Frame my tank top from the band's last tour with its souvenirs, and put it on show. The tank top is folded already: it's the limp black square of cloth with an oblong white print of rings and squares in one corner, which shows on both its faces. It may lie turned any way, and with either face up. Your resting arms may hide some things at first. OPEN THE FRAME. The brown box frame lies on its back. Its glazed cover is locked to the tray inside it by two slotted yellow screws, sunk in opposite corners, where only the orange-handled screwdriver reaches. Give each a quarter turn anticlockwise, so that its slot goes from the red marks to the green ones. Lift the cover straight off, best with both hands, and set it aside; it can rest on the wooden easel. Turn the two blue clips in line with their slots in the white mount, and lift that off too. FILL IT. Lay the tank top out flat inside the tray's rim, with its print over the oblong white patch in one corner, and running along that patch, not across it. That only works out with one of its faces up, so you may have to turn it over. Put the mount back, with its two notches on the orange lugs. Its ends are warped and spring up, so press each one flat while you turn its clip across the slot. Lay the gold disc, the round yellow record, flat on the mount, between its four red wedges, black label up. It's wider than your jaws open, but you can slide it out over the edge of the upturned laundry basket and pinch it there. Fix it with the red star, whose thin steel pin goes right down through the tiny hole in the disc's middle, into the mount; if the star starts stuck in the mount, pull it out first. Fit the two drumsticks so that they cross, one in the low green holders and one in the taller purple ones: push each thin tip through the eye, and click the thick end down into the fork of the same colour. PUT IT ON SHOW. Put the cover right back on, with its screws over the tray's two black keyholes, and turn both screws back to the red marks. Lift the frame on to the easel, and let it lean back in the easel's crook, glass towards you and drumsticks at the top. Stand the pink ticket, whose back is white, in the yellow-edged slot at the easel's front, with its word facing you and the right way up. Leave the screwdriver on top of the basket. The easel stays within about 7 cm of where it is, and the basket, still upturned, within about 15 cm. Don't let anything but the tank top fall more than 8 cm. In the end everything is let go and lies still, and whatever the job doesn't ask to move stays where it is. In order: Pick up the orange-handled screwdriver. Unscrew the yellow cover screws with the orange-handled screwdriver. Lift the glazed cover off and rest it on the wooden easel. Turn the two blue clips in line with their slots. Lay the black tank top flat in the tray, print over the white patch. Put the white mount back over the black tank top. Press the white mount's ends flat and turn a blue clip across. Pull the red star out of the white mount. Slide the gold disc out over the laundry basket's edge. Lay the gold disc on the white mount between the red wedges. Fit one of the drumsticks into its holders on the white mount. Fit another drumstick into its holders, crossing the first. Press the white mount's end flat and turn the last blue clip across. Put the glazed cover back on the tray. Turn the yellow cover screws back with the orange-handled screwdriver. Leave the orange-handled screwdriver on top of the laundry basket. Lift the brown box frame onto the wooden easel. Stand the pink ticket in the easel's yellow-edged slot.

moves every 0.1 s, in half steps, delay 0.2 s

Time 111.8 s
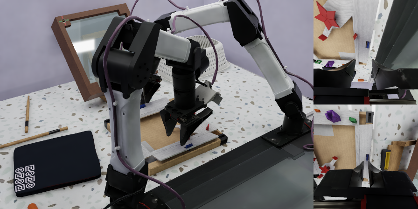C530 R488648508461587469442503582015 L510645449508599507566500425055

R492472500504500508500 L428496470498466502500
R500476502502506502500 L422496468498462502500
R508482504502512498500 L420498464498460502500
R510492502500512494500 L430500462496466502500
R520502488498520484519 L422498462496462502500
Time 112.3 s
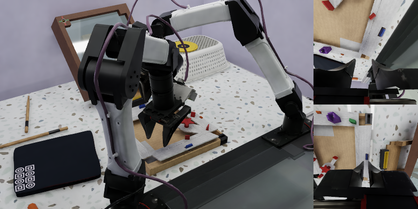C530 R488645509459586471443501582015 L497644446508599511580500440055

R528508472496526474519 L422498462498460502500
R526508472496524476513 L436502462496468502500
R528506460496526472500 L426502458496464502500
R532510456496530468500 L424500460496464502500
R528510464498526472500 L436502462494470502500
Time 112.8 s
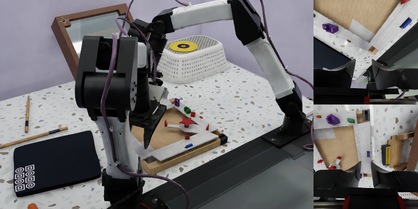C530 R491644507463590475454505589033 L484643443506599515592500461055

R532514460500530470500 L428502464496466502500
R538522458500534466500 L428502466500464502500
R534522466500528470500 L438504468498470502500
R536520460502532468500 L434504484504464502500
R536522458504536466500 L436504502508464502500
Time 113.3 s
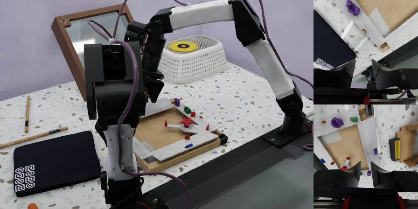C530 R495643500472594481471511595033 L470643439502598518599501487055

R542524452508542464500 L430508526516456502500
R544526448508542462500 L432510542520454504500
R538528462508534468500 L456510540516466504500
R538528470508532470500 L466510546518468504500
R534530476510530474500 L470508542518468502500
